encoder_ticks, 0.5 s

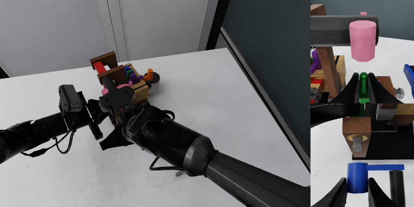R joints 43 97 -75 -10 43 28, 330 -24 182, 46 18 -87, 37 -93 0, 22. L joints -13 114 -63 69 -60 -50, 413 19 193, 37 -92 -16, -93 -37 -1, 10. Camera 81 -54 646, 57 -9 -81, -16 -99 0
2532,3150,1189,1939,2537,2366,22,1902,3343,1328,2837,1368,1480,10

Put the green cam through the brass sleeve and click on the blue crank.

2527,3167,1174,1934,2518,2375,0,1900,3342,1329,2849,1358,1476,0
